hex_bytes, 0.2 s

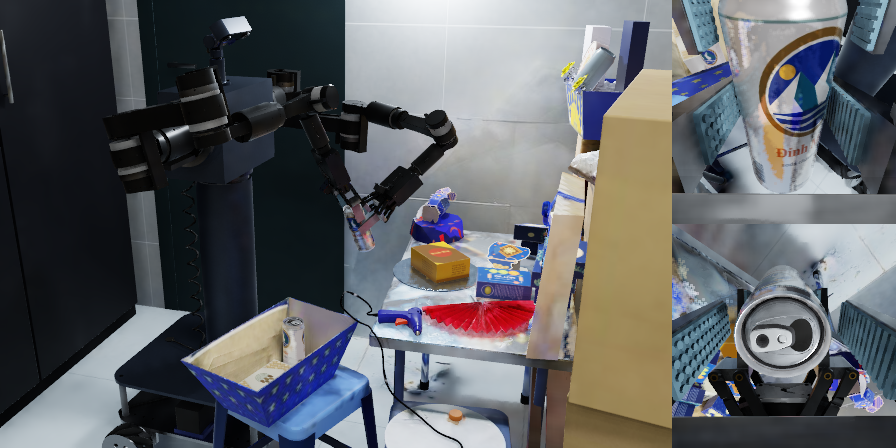R 47 631 1806, 38 91 19, -43 -1 90, 72. L 59 665 1810, -72 60 -34, -43 0 90, 52. Camera 822, 0 34 94, 100 0 0

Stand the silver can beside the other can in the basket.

7FC7FA7FF7F480D80B5CA800800800800800800689
